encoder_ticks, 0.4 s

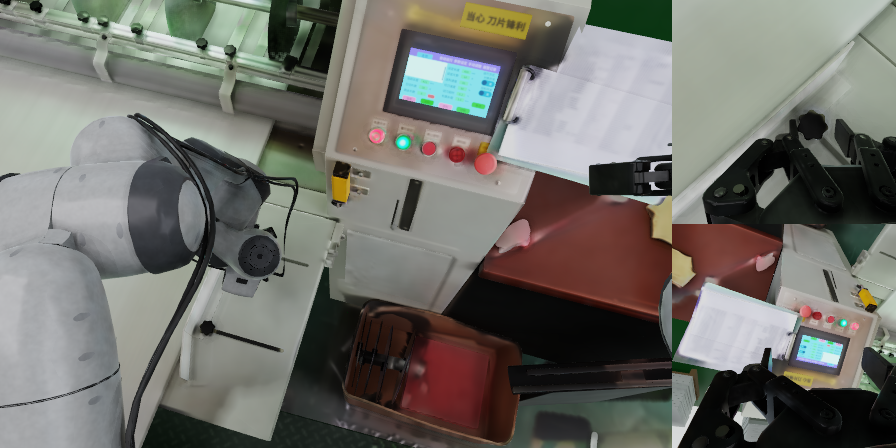R joints -5 -62 -8 -160 -4 126 -10, 349 -302 649, 47 -1 -88, -1 100 -1, 88. L joints 1 63 -5 -105 126 157 27, 549 206 29, 42 23 -88, 46 -89 -1, 42. Camera 110 16 1098, 41 -2 -91, -5 -100 0
1997,1341,1962,231,2002,3481,1936,88,2061,2768,1992,851,3484,3833,2357,42

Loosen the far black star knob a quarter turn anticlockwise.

1997,1341,1962,231,2002,3481,1936,88,2072,2782,1989,863,3509,3847,2349,42
